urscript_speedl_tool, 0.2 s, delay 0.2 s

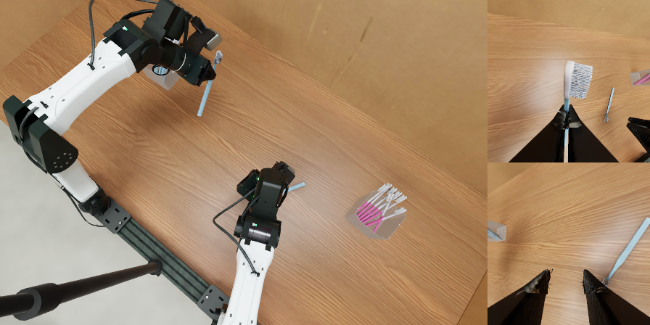R 45 799 169, -1 77 64, 72 45 -53, 35. L -77 699 417, 59 79 13, 63 -36 -69, 5. Camera 946, 1 97 26, 100 -1 0

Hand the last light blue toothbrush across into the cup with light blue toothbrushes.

speedl(in_tool([0.020, 0.044, 0.027, -0.24, -0.12, 0.13]), a=5) # right
rq_move(161) # right
speedl(in_tool([0.022, -0.094, -0.040, 0.17, 0.17, 0.02]), a=5) # left
rq_move(255) # left
